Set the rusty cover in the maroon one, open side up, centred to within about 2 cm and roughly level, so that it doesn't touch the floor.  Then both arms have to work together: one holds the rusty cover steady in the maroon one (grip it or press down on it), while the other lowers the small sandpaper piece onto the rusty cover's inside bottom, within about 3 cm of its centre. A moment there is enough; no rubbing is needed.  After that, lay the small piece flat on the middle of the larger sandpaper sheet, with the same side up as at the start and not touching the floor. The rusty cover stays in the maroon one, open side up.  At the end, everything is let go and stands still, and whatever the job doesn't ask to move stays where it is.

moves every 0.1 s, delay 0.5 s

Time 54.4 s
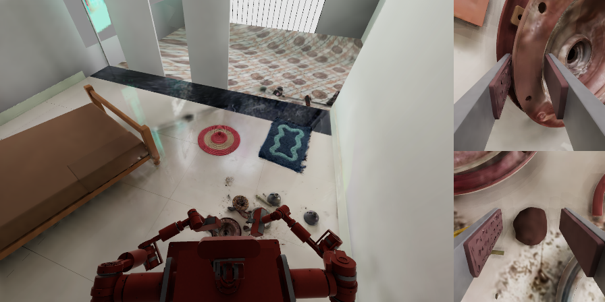C547 R538824375454588513529501596050e623754318 L488820365538592500592462502027e406754323

R500502500e496503497
R500503500e495504497
R499503500
R500502500
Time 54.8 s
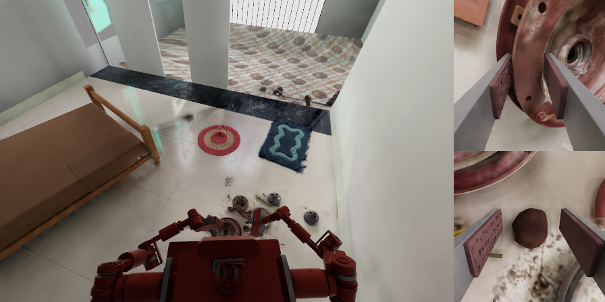C547 R538825375453587514528500596050e623755318 L488820365538592500592462502027e406754323

R500502500
R500503500
R500503500
R500502500
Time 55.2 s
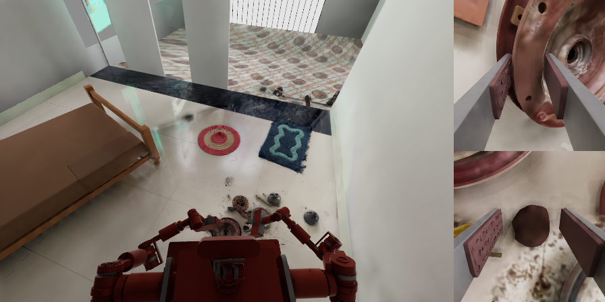C547 R538826375453587513528500596050e623756317 L488819365538592500592462502027e406754323

R500502500
R500502500
R500502500
hold
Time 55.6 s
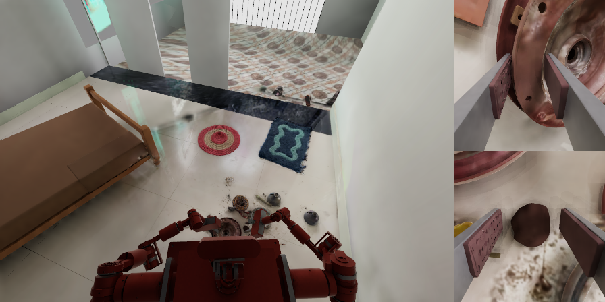C547 R538827375453587514528500596050e622756316 L488819365538592500592462502027e406754323

hold
hold
hold
R499500499500500500495
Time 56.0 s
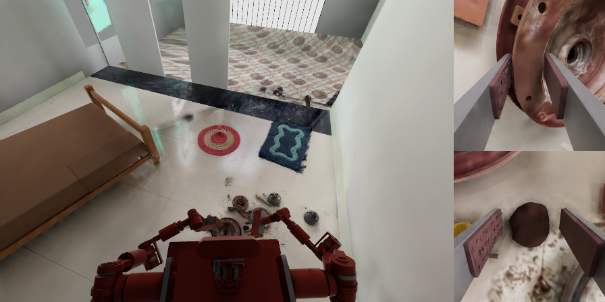C547 R538828375453587514528500596050e622756316 L488819365538592500592462502027e406754323

R499501500500500500495
R500501500500500500489
R500500500500500500489
R500500500500500500489
R500500500500500500489
R500500500500500500489
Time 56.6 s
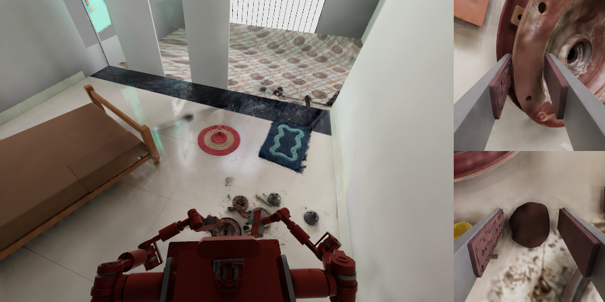C547 R538828375453587514528500596046e622756316 L488819365538592500592462502027e406754323

R500500500500500500489
R500500500500500500489
R500500500500500500495
R500500500500500500495
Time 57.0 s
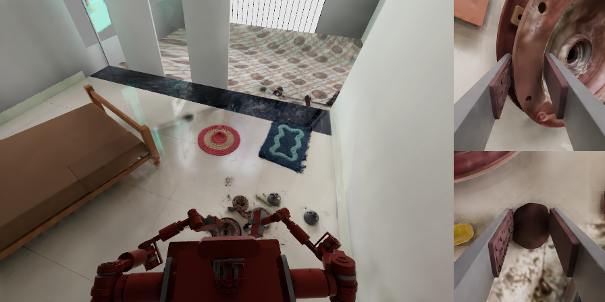C547 R538828375453587514528500596026e622756316 L488819365538592500592462502027e406754323

R500500500500500500495
R500496500500500500505
R500492501
R498482501500493500500
